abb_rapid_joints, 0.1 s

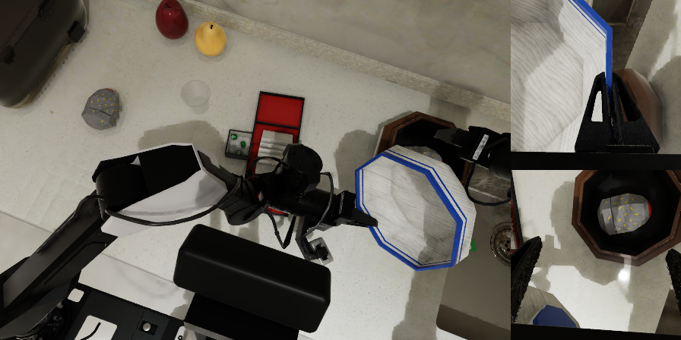R joints 5 104 -99 40 11 9, 456 -268 222, 42 24 -87, 2 -97 -25, 100. L joints -50 134 -76 -45 -31 108, 308 -169 143, 6 -97 -22, -15 21 -97, 4. Camera 156 0 781, 27 8 -96, 32 -95 1
T_ROB_R: MoveAbsJ [4.6,103.5,-98.6,39.6,10.9,8.5], vmax, fine, tool0;
T_ROB_R: g_MoveTo 100.0;
T_ROB_L: MoveAbsJ [-49.6,134.0,-76.0,-44.8,-31.4,108.3], vmax, fine, tool0;
T_ROB_L: g_MoveTo 4.1;

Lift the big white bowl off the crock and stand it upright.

T_ROB_R: MoveAbsJ [6.6,107.5,-99.0,37.7,5.9,5.4], vmax, fine, tool0;
T_ROB_R: g_MoveTo 101.0;
T_ROB_L: MoveAbsJ [-51.0,131.9,-74.3,-40.9,-29.1,105.7], vmax, fine, tool0;
T_ROB_L: g_MoveTo 0.0;
